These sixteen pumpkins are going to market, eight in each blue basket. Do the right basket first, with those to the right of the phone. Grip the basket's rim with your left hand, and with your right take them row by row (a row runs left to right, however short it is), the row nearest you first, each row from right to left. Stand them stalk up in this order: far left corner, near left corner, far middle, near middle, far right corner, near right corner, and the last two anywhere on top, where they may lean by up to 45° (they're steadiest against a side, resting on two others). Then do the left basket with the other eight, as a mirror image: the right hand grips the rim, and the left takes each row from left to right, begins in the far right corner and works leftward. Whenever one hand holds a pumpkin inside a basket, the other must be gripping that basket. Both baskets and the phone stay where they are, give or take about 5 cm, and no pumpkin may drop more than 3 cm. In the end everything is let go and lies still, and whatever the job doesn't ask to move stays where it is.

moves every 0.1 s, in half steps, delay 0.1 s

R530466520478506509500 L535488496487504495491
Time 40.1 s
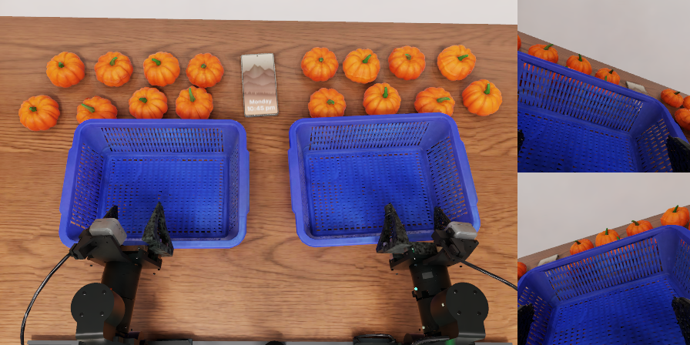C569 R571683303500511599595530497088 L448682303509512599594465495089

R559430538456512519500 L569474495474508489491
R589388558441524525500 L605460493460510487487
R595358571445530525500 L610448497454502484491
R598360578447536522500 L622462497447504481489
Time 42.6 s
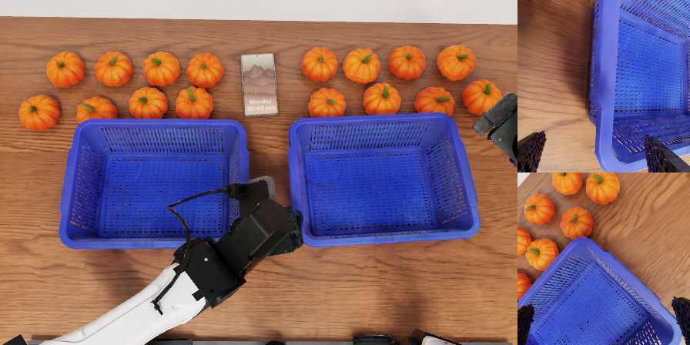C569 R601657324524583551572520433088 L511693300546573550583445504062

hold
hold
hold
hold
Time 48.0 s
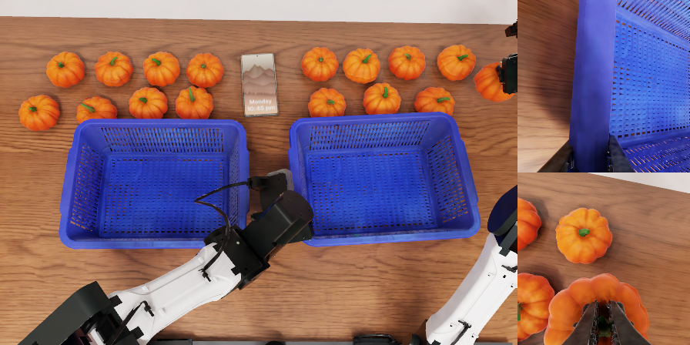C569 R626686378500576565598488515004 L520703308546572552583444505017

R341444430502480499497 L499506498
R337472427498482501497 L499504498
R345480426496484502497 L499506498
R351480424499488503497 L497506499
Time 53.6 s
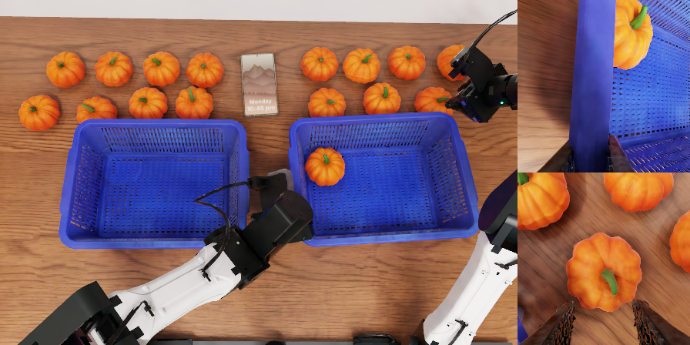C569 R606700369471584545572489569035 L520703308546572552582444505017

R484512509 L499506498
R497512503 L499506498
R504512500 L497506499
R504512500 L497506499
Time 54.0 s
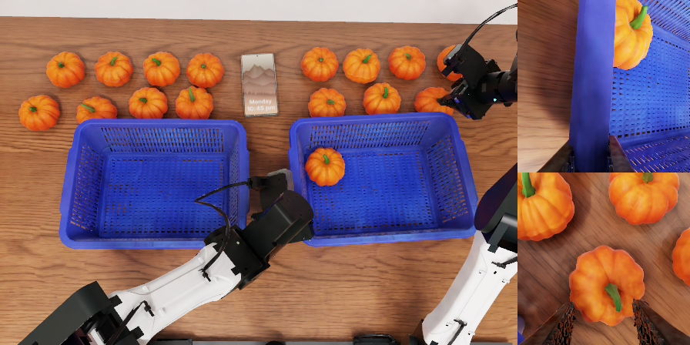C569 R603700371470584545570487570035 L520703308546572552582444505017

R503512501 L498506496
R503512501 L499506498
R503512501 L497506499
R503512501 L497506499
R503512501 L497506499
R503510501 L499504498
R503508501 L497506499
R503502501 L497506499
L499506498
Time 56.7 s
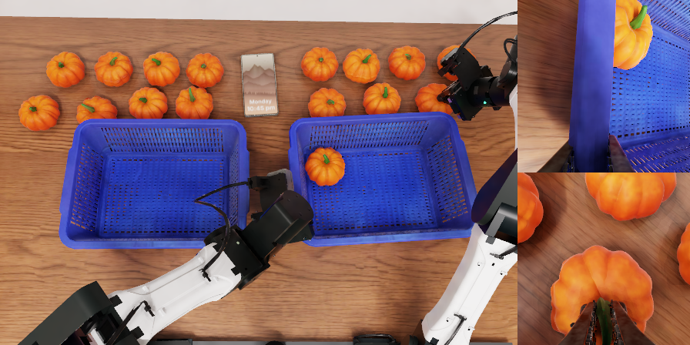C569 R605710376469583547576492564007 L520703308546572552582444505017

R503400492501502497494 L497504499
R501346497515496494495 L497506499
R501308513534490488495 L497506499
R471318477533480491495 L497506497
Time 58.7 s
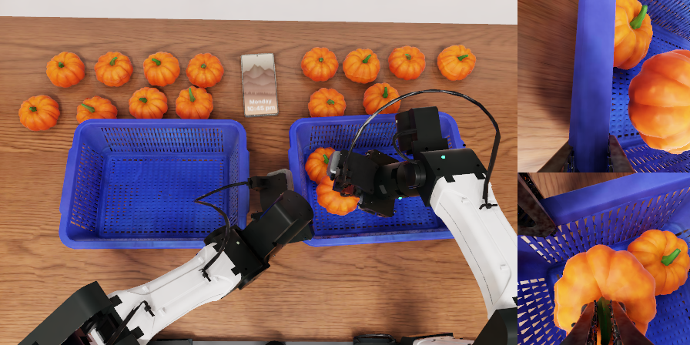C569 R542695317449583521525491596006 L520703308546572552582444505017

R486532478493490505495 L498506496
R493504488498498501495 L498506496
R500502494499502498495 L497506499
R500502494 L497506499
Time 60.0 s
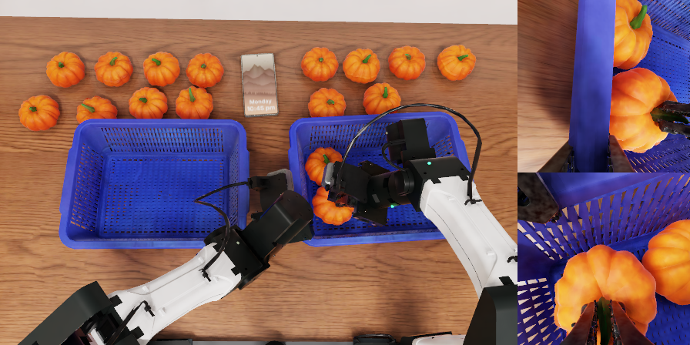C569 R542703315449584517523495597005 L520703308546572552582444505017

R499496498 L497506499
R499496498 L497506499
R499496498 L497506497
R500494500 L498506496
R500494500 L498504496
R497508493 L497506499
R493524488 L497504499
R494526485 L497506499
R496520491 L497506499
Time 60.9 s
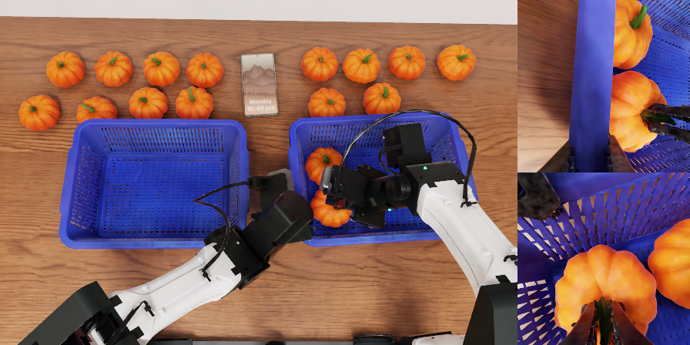C569 R541706314449584517523495597005 L520703308546572552582444505017

R498508496502500499531 L497506497
R499502498500500500531 L498506496
R514448507504506498519 L497506497
R528394521508512499500 L497506499
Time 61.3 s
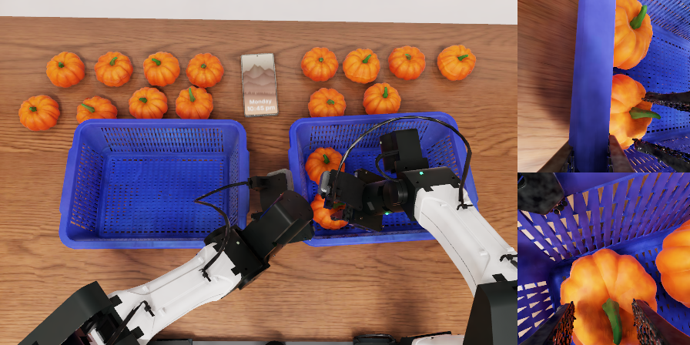C569 R541708313449584516523495597035 L520703308546572552582444505017

R551388574503532492500 L497506499
R567404628501552487500 L498506496
R580448644488578481500 L498504496
R586482638476596480500 L497506499
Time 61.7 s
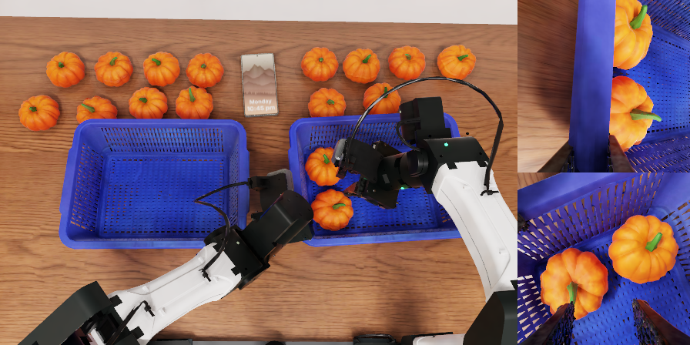C569 R547694324455587523538496592035 L520703308546572552582444505017

R588488637477608481500 L497506499
R590486638482616484500 L497506499
R593492639490618487500 L497506497
R595500638495618489500 L497506497
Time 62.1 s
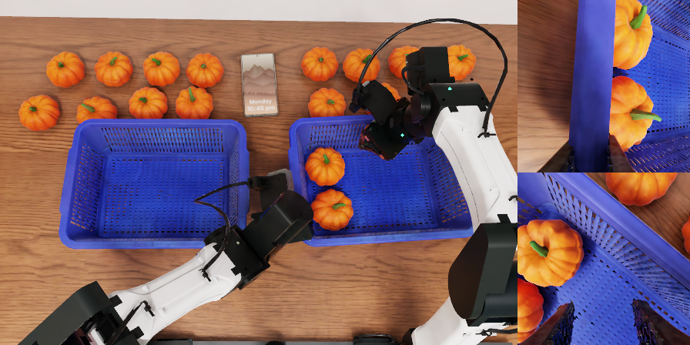C569 R559694345477593529578500563035 L520703308546572552582444505017

R592512631499606492500 L497506497
R589520625501596493500 L498506496
R581526605504576494500 L497506497
R570526590505558496500 L497506499
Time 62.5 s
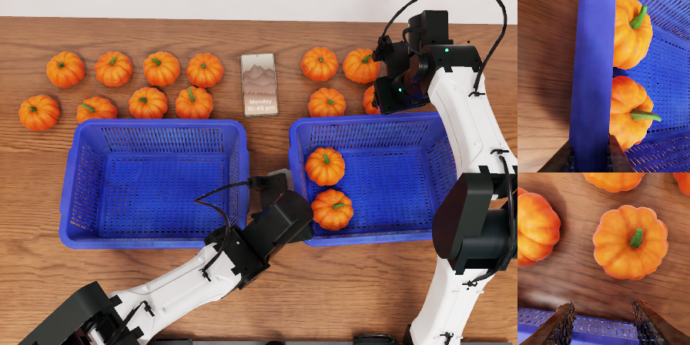C569 R570698366496594534598497518035 L520703308546572552582444505017

R550510553505538496500 L497504499
R534494529505522496500 L498506496
R505494513505508496500 L499504498
R484502513505500496500 L497504499
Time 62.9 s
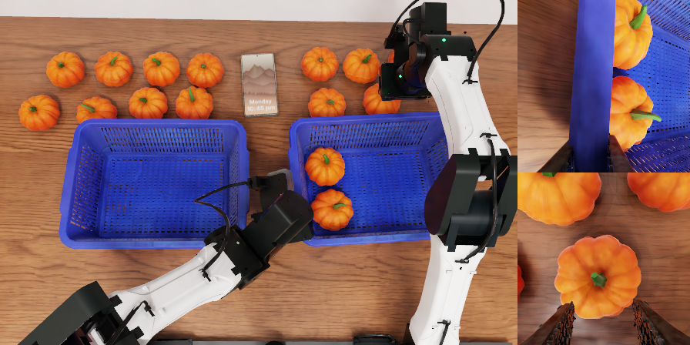C569 R575703373503594534600497500035 L520703308546572552582444505017

R487506510 L497506499
R491508504 L497504499
R499508498 L498506496
R508508499 L497506499
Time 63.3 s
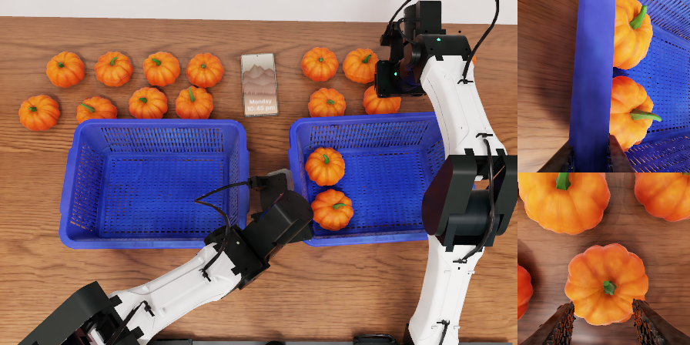C569 R573702375503593536600496501035 L520703308546572552582444505017

R508508499 L497506499
R508508499 L497504499
R508508499 L499504498
R508508499 L498506496
R509506501 L497504499
R509506501 L497504499
R506506500 L497506499
R506506500 L499504498
R506506500 L498506496
R506506500 L497504499
R506506500 L497506499
R504506500 L497506499
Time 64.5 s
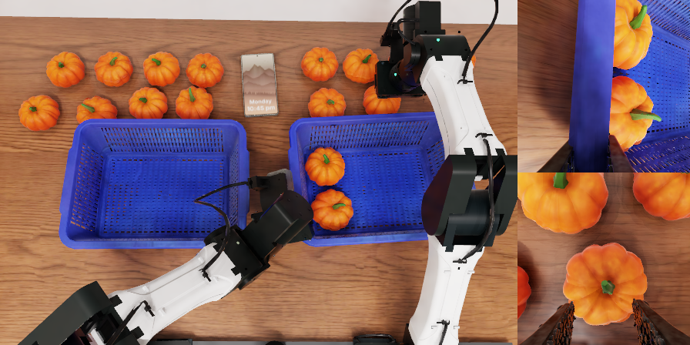C569 R573703374504593536600496500035 L520703308546572552582444505017

R504506500 L498504496
R504506500 L498506496
R504506500 L497506499
R504506500 L497506499
R504506500 L497506499
R503502501 L497506499
L497506499
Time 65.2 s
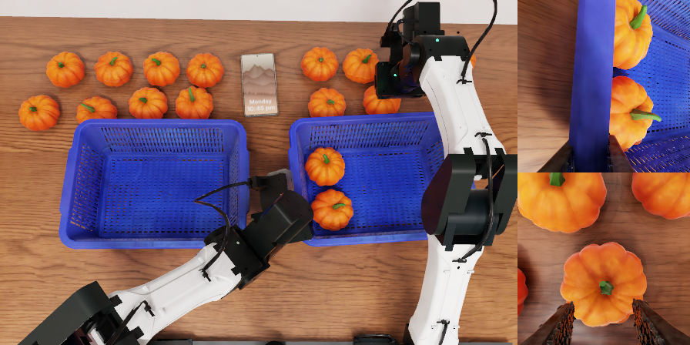C569 R574704374505594535600495500035 L520703308546572552582444505017

L497506497
L497506497
L497506497
R502520506 L497506497
R504542509 L497506497
R505562507 L497506499
R504572500 L497506499
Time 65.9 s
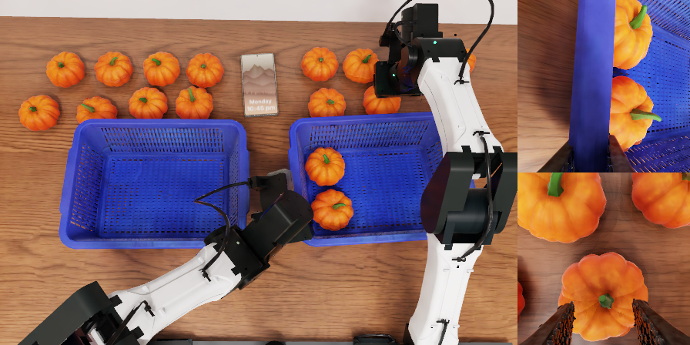C569 R574708377505593537600495500035 L520703308546572552582444505017

R503550497496500500473 L499504498
R502538490494500500473 L497504499
R504540483489500500480 L499504498
R502540480487500501492 L499504498
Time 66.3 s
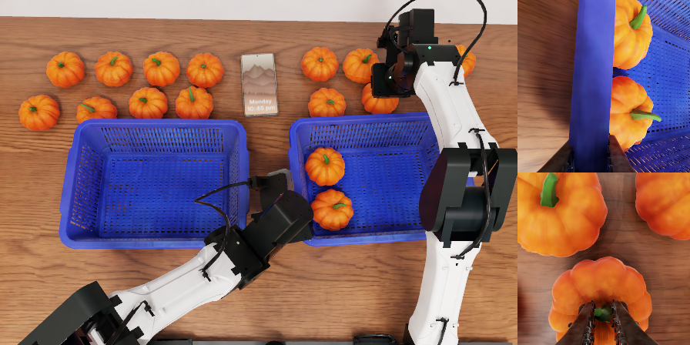C569 R574709379505591541600495500006 L520703308546572552582444505017

R502540480487500501495 L499504498
R500540478487500501500 L497504499
R499478481492498501500 L497504499
R499418483496498502500 L497504499
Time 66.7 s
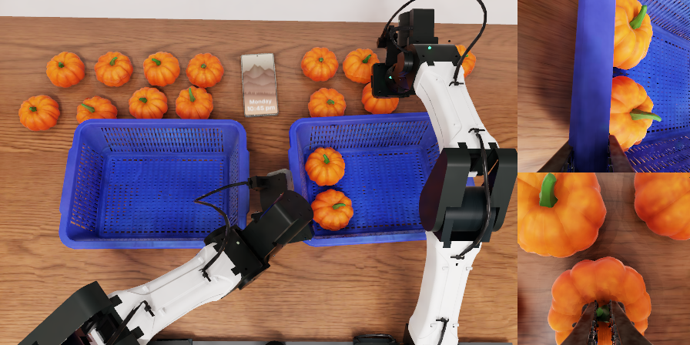C569 R574709379505591540600494499005 L520703308546572552582444505017

R500370489507498501496 L499504498
R501330513526498500496 L499504498
R497310497530496500496 L497504499
R492288482535494501496 L497504499
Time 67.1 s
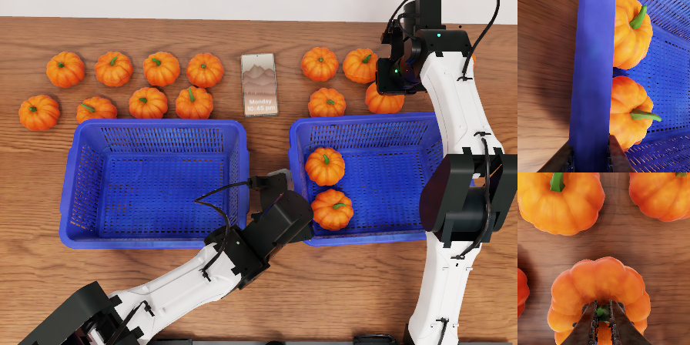C569 R574698374505594535600495500005 L520703308546572552582444505017

R480314441530490500496 L497504499
R469356405522488500496 L499504498
R454416365506486500496 L499504498
R445458354496484502496 L499504498
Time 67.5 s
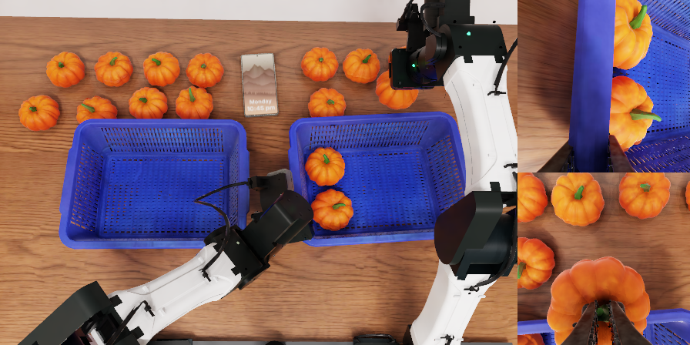C569 R572678364505590543600494501004 L520703308546572552582444505017

R451506369494486500496 L497504499
R461534391496488502497 L497504499
R475578430496492502497 L497504499
R486612460494494500497 L497504499
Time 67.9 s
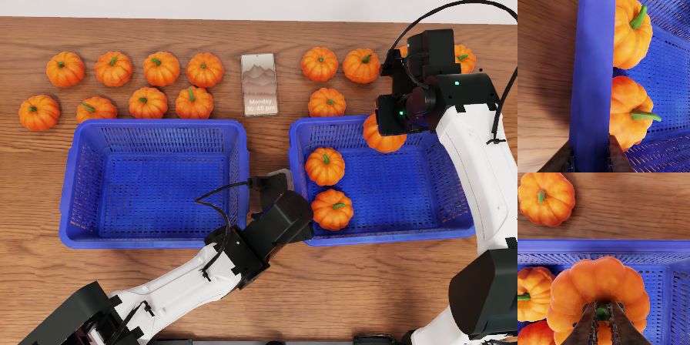C569 R565684344502592538600494508004 L520703308546572552582444505017

R492606480494496500497 L499504498
R493590483496496500497 L499504498
R492552490 L497504499
R493524488 L497504499
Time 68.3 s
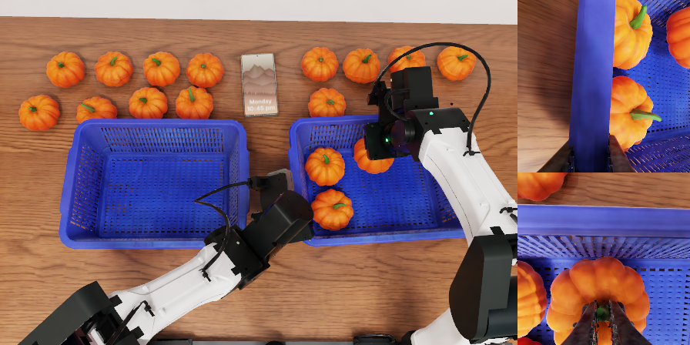C569 R564701341502593536599494509004 L520703308546572552582444505017

R493502494 L499504498
R493496499 L499504498
R494496496 L497504499
R494496496 L497504499
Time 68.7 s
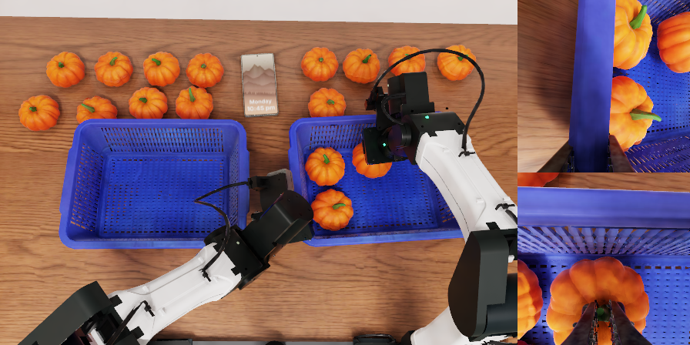C569 R564703340502594535599494509004 L520703308546572552582444505017

R494496496 L499504498
R492496497 L499504498
R492494497 L497504499
R495494498 L497504499
R497494499 L497504499
R497494499 L499504498
R497494499 L499504498
R497494499 L497504499
R497494499 L497504499
R497492499 L499504498
R497492499 L499504498
R498506505 L499504498
R500520511 L497504499
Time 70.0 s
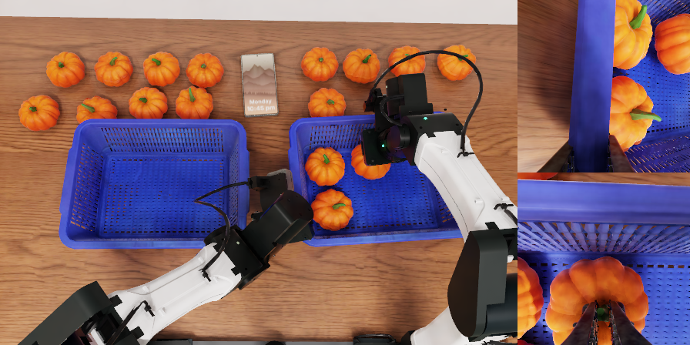C569 R564704340502594535599494509004 L520703308546572552582444505017

R501526508 L497504499
R500532500 L497504499
R500528496494498500532 L499504498
R501520497496498500532 L499504498
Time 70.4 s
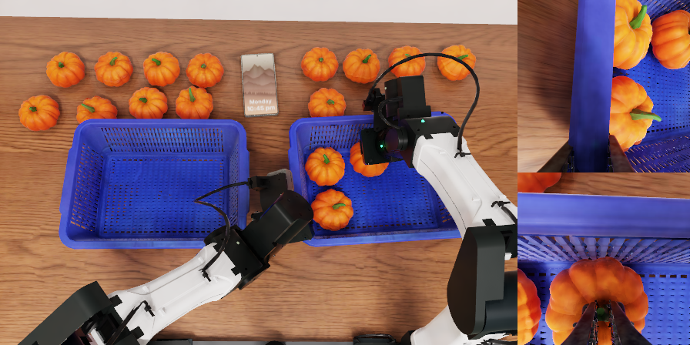C569 R564706342502593537599494509011 L520703308546572552582444505017

R502458499501498502518 L499504498
R502404499505498502500 L497504499
R485392530503500503500 L497504499
R466390573506500504500 L497504499
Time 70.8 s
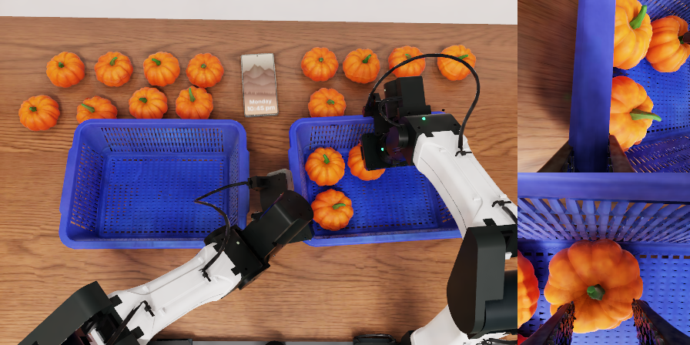C569 R564704338502595531599494510035 L520703308546572552582444505017

R439428603504500505500 L499504498
R422480615495502504500 L499504498
R418516615492504506500 L499504498
R422522615493506505500 L497504499
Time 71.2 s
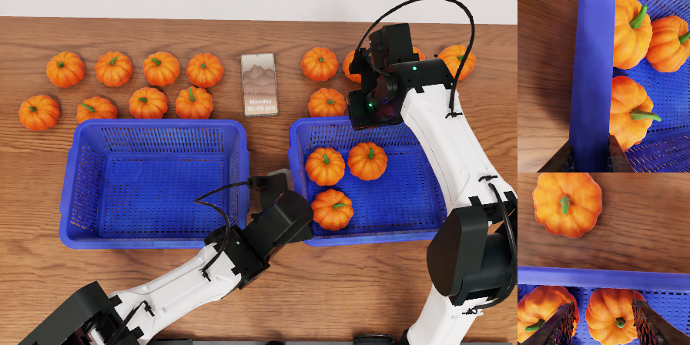C569 R554693355500595531599496513035 L520703308546572552582444505017

R443530597502506506500 L497504499
R459540584509506507500 L497504499
R481528547509506505500 L499504498
R490510528506506504500 L499504498
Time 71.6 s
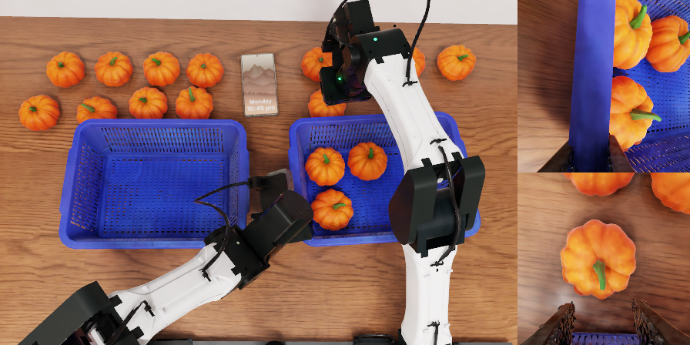C569 R545700369499595530599497512035 L520703308546572552582444505017

R497510503499504503500 L497504499
R499522492494504500500 L497504499
R499522492494504500500 L497504499
R500520494494502500500 L499504498
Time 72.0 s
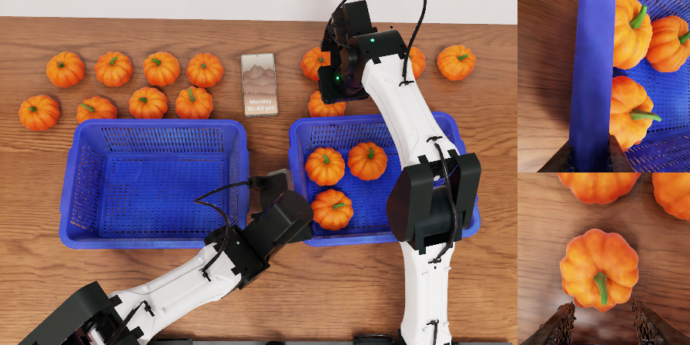C569 R545702370499595530599498511035 L520703308546572552582444505017

R498514496 L499504498
R497512499 L497504499
R499514498 L497504499
R499514498 L497504499
R499514498 L499504498
R499514498 L499504498
R499514498 L497504499
R499512498 L497504499
R499512498 L499504498
R499508498 L499504498
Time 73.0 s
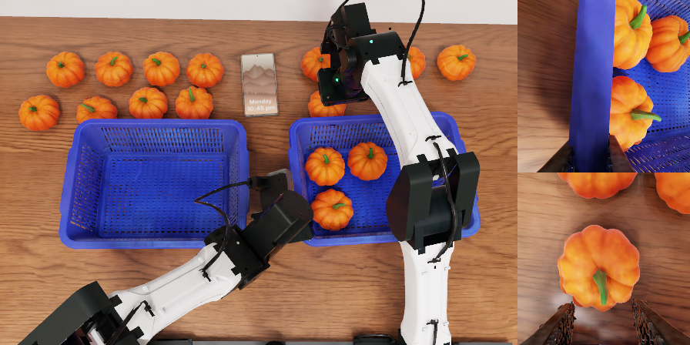C569 R545703369499596529599498511035 L520703308546572552582444505017

R499504498 L497504499
R499504498 L497504499
R499504498 L499504498
R499504498 L499504498
R499504498 L497504499
R499504498 L497504499
R499504498 L499504498
R499504498 L499504498
R499504498 L497504499
L497504499
L497504499
L499504498
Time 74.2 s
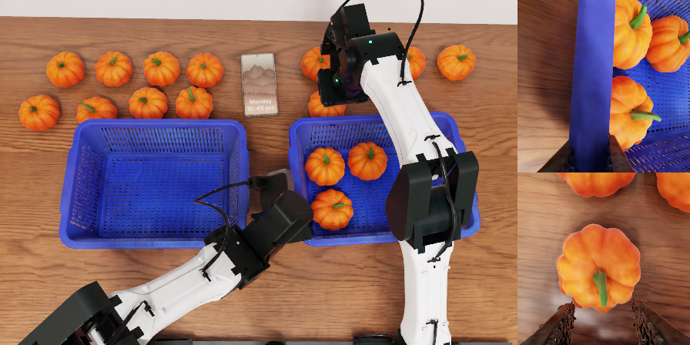C569 R545703369499596529599498510035 L520703308546572552582444505017

L499504498
L497504499
R498522501 L497504499
R497544503 L497504499
R497558503 L497504499
R496560502 L499504498
